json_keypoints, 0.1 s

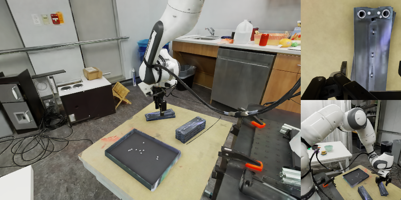R 596 -138 -78, 0 0 -100, 81 -59 0, 78. Camera 180 489 398, 54 -70 -47, -81 -59 -4
{"arm": {"points": [596.3, -138.6, 41.7, 556.8, -108.9, -78.2, 635.9, -167.2, -78.4]}}

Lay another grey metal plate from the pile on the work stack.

{"arm": {"points": [596.2, -139.2, 35.0, 556.7, -109.6, -84.9, 635.6, -167.7, -85.2]}}
